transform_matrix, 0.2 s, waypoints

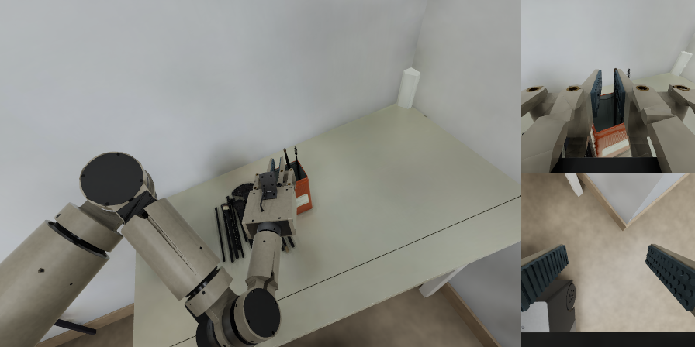R 411 -447 -234, 32 -3 -95, -2 -100 2, 76. L 654 202 202, 93 28 -26, 30 -95 5, 14. Base. Head 25 53. Camera 341 19 607, 53 39 -75, 35 -91 -23
right matrix: 0.947 -0.022 0.319 0.411 -0.014 -1.000 -0.028 -0.447 0.320 0.022 -0.947 -0.234; gripper: 0.076
left matrix: 0.228 0.303 0.925 0.654 0.128 -0.951 0.280 0.202 0.965 0.055 -0.256 0.202; gripper: 0.014
base: 0.000 0.000 0.000
head: 0.435 0.923

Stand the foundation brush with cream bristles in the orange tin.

right matrix: 0.947 -0.022 0.319 0.410 -0.014 -1.000 -0.028 -0.446 0.320 0.022 -0.947 -0.235
left matrix: 0.246 0.305 0.920 0.649 0.143 -0.950 0.277 0.207 0.959 0.063 -0.277 0.211; gripper: 0.015
head: 0.433 0.921
